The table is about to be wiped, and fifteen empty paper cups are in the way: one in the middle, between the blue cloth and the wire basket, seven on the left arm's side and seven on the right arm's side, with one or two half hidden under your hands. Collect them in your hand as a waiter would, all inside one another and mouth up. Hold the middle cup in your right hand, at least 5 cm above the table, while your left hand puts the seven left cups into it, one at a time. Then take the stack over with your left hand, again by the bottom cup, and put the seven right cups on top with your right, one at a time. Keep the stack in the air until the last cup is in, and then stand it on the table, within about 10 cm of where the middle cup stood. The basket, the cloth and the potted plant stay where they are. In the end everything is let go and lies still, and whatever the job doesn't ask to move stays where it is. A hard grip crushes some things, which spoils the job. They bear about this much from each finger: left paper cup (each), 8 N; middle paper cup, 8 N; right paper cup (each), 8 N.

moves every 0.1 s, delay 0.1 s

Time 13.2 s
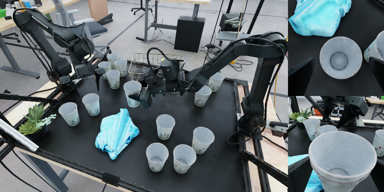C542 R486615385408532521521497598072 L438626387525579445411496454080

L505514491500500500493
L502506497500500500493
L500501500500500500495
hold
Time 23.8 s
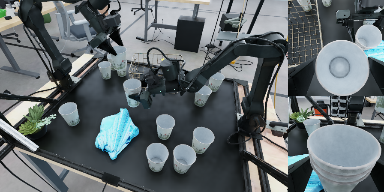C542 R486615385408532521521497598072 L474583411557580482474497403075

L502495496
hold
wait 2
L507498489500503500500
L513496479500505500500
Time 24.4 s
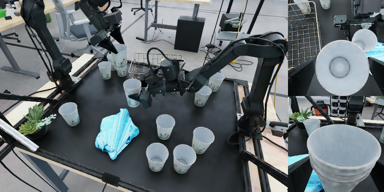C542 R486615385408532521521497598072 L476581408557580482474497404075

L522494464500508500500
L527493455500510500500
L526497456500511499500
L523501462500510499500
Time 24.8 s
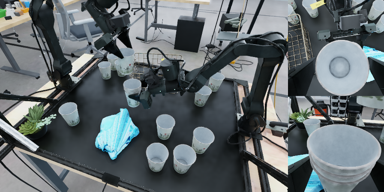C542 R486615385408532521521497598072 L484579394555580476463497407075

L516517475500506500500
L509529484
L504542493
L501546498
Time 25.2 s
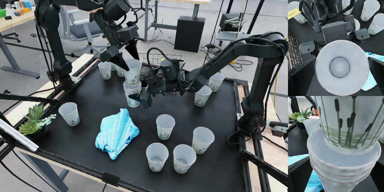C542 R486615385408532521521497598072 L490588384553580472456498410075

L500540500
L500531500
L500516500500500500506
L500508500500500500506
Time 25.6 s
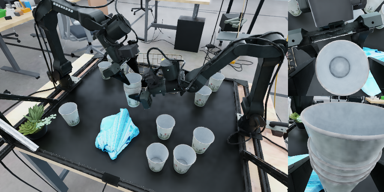C542 R486615386408532521522497598072 L490602384553580472456497410075

hold
hold
hold
hold
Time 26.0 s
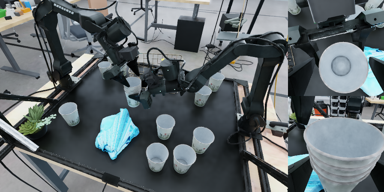C542 R486615386408532521522497598072 L489603384553580472456497410080

L492490502
L483481505
L473485501500509500500
L467495495500516500500
L452507489500525500500
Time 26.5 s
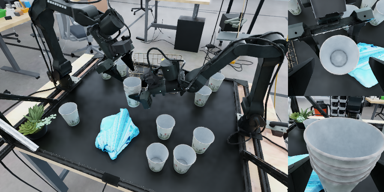C542 R486615386408532521522497598072 L482598385551580469451497413080

L440516488500528500500
L434524488500530500500
L435528488500531500500
L435530489500531500500
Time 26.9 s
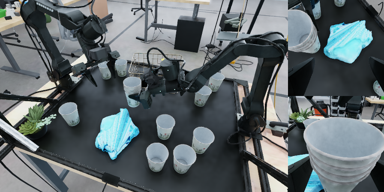C542 R486615386408532521522497598072 L458604380535580451421497438080

L435530489500532500500
L435530490500531500500
L436529490500531500500
L448523492500525500500
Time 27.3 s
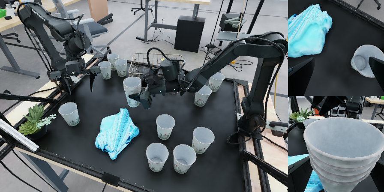C542 R486615386408532521522497598072 L431616376510580440403496478080

L460518494499520500500
L480509497499510500500
L493503499500504500500
hold
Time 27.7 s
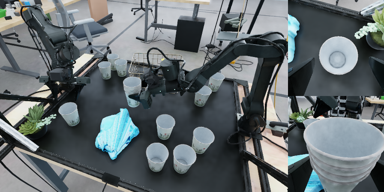C542 R486615386408532521522497598072 L418622374496579439400496501080

hold
hold
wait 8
L502509496
L503519492
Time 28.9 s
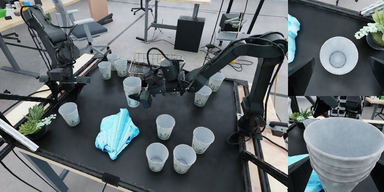C542 R486615386408532521522497598072 L418622374496579439400496501080

L501523487
L500522484
L500514489500500500493
L500506496500500500493
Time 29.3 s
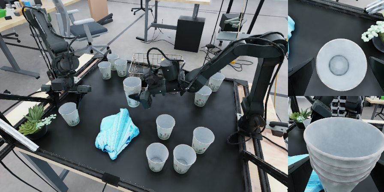C542 R486615386408532521522497598072 L418630369496579439400496501079

L500501500500500500495
hold
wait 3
L500486500500498500500
L500470500500496501500
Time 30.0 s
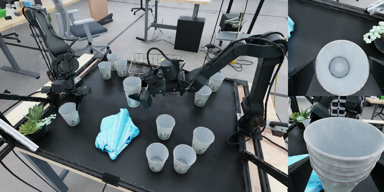C542 R486615386408532521522497598072 L418630369497579439400496500075

L512451502500485500500
L522443505500475500500
L537443509500471499500
L546448512499471500500
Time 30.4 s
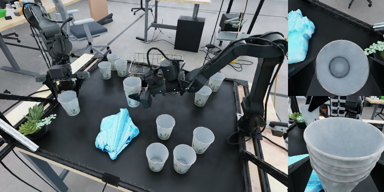C542 R486615386408532521522497598072 L425612370511580441403496477075

L551451513500472500500
L551452513500472500500
L550452513500472500500
L549453514499472500500
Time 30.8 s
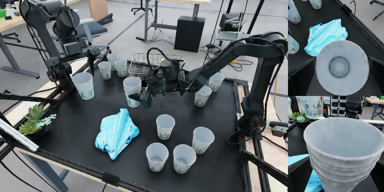C542 R486615386408532521522497598072 L445592375533580450419497442075

L539462511499478500500
L530470509500483499500
L515485504500491500500
L505495501
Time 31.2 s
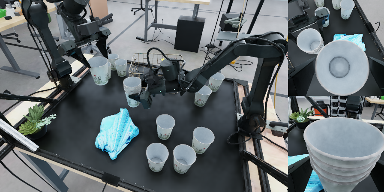C542 R486615386408532521522497598072 L460579379546580461439497421075

hold
hold
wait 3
L513498502500498500500
L525495504500496500500
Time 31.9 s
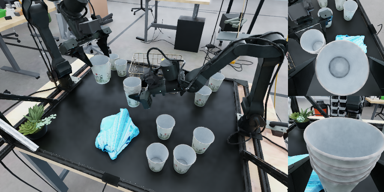C542 R486615386408532521522497598072 L461579379547580462440497420075

L542493506500492500500
L552492507500490500500
L551496507500489500500
L545501507500490500500
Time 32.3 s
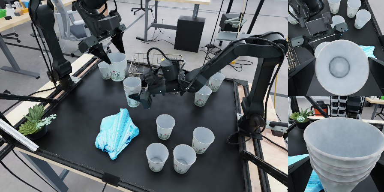C542 R486615386408532521522497598072 L478577381550580468449497414075

L529516504500494500500
L518529503
L508541500
L503546501
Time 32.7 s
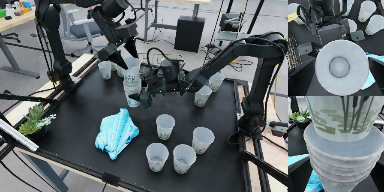C542 R486615386408532521522497598072 L489585383552580472456497410075

L500540500
L500530500
L500515500500500499506
L500507500500500499506
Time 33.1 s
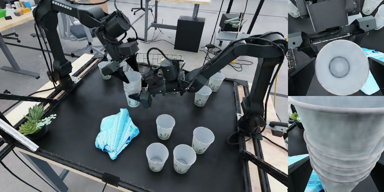C542 R486615386408532521522497598072 L489599383552580472456497410075

hold
hold
hold
hold
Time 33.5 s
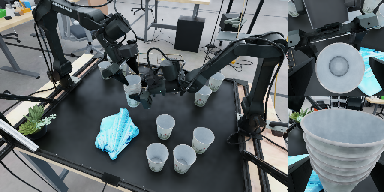C542 R486615386408532521522497598072 L489601383553580471456497410080

L494491505
L487482509
L484485518500495500500
L484493526500490500500
L479504539500485500500
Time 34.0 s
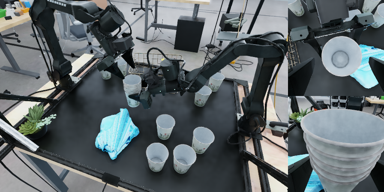C542 R486615386408532521522497598072 L484595388554580474459498409080

L473510548500482500500
L468517551500481500500
L467520551500482500500
L466523551500482500500
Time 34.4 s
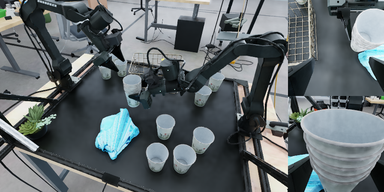C542 R486615386408532521522497598072 L473599407559580488482498402080

L466523551500481500500
L466524551500480500500
L466524550499480500500
L466524550500480500500
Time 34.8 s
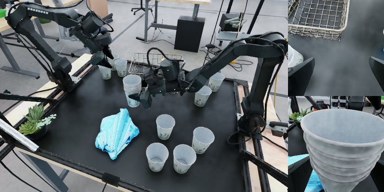C542 R486615386408532521522497598072 L460608428560580504509498400080

L465524550500480500500
L466523549500481500500
L467522547500482500500
L474517538500486500500
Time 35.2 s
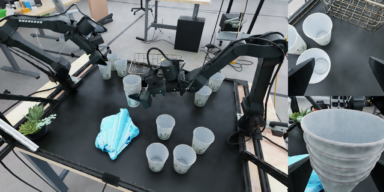C542 R486615386408532521522497598072 L446617448557580520536498407080

L480513529500489500500
L490507514500494500500
L497503504
hold
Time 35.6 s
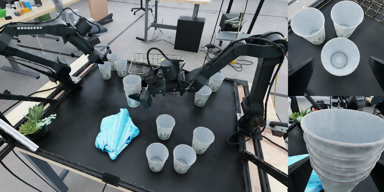C542 R486615386408532521522497598072 L439622458554580527547498412080

hold
hold
L501509502
L504516504
L509522506
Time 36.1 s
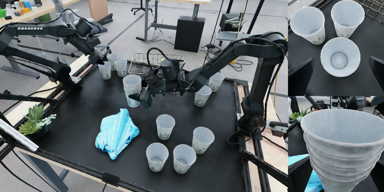C542 R486615386408532521522497598072 L440624458554579528548498412080

L514522507
L509514505500501500493
L503505502500501500493
L500501501499500500495
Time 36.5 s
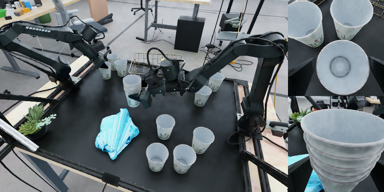C542 R486615386408532521522497598072 L443631460554579527547498412077

hold
hold
hold
hold
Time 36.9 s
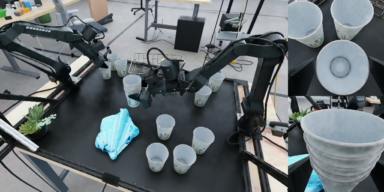C542 R486615386408532521522497598072 L443631461555579527547497412075

L500485499500501500500
L500470499500503500500
L508453489501510500500
L514446479500516500500
L522448464500519499500
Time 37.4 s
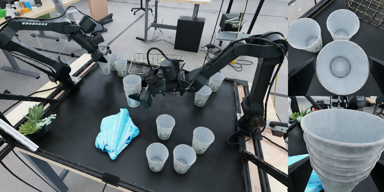C542 R486615386408532521522497598072 L445618458556580522539497408075

L527455455500519499500
L531459450500519500500
L531458450500519500500
L531458449500519500500
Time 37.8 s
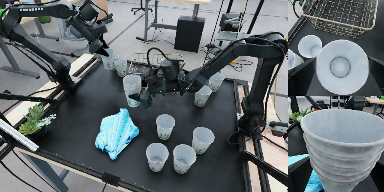C542 R486615386408532521522497598072 L456600439560580506513497401075

L530458450500519499500
L529459451500519499500
L529460451500518500500
L524467460500515500500
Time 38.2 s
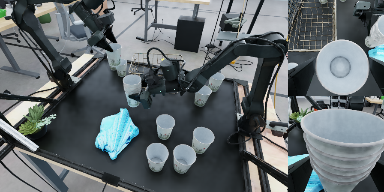C542 R486615386408532521522497598072 L469584419560580490487498401075

L519475469500512500500
L510487485500506500500
L503495494
hold
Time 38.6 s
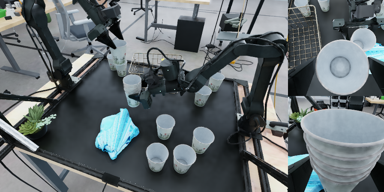C542 R486615386408532521522497598072 L475576408557580482473498404075

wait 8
L507498490500502500500
L513496479500505500500
L522494464500508500500
L528493455500509500500
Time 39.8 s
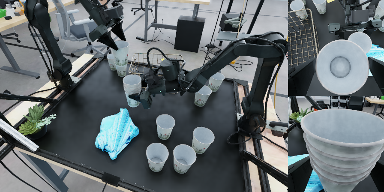C542 R486615386408532521522497598072 L478575403556580480469498405075

L527498455500510500500
L523502461500510500500
L515516474500506500500
L509528484
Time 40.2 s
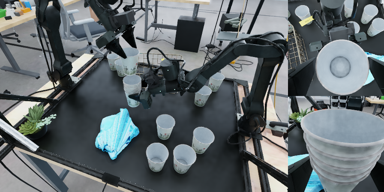C542 R486615386408532521522497598072 L488576387553581473457498410075

L504541494
L501547498
L500540500
L500531500
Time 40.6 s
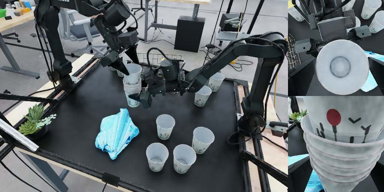C542 R486615386408532521522497598072 L489592384552581472456498410075

L500516500499500499506
L500508500500500499506
hold
hold
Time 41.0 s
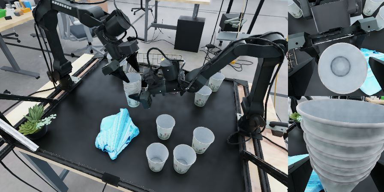C542 R486615386408532521522497598072 L489598384553580472457498410079

hold
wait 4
L493491504
L486482509
L484485519
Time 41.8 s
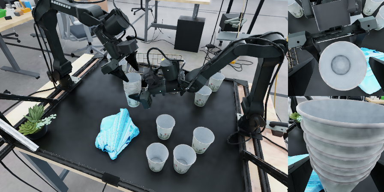C542 R486615386408532521522497598072 L488596385553580472457498410080

L485493527499501500500
L483505541
L481511552
L481518557501501500500
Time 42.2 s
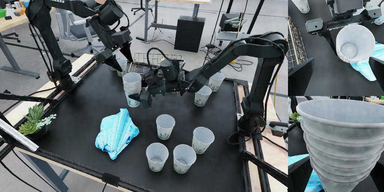C542 R486615386408532521522497598072 L481594398553580471456497410080

L482522558
L483524558500502500500
L484524558
L484524558
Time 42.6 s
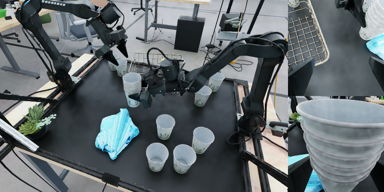C542 R486615386408532521522497598072 L474602422553580470455496411080

L484524558
L484524558500502500500
L484524558
L484524556
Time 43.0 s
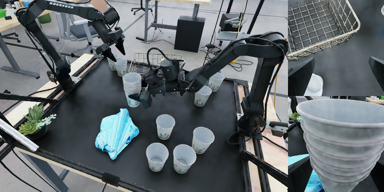C542 R486615386408532521522497598072 L468612446553579468454495412080

L485524555
L488519545500501500500
L491514535
L496506517
